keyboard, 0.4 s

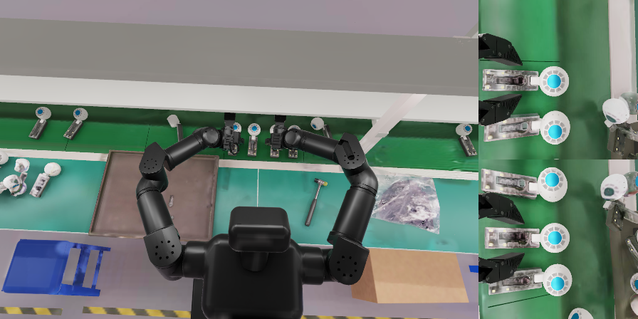R 195 1236 603, 4 94 34, 100 0 -10, 55. L -19 1238 613, 3 94 34, 100 0 -9, 55. Camera 1276, 1 92 39, 100 -1 0

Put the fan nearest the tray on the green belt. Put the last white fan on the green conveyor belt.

R> a2 r49 s29 L> a4 r50 s29 z2
